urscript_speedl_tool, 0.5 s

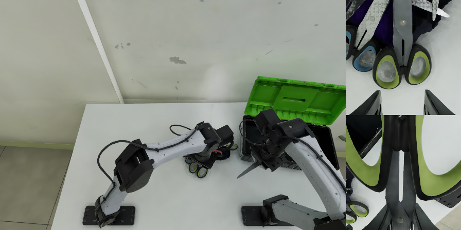R 295 750 257, -1 100 -1, 56 0 -83, 20. L 89 838 288, -1 100 -1, 85 1 -53, 41. Camera 918, -2 85 53, 100 3 0

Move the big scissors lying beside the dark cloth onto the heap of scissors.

speedl(in_tool([0.001, 0.002, 0.000, 0.00, 0.00, 0.00]), a=5) # right
rq_move(255) # right
speedl(in_tool([-0.006, 0.002, 0.051, 0.01, -0.01, -0.01]), a=5) # left
rq_move(152) # left
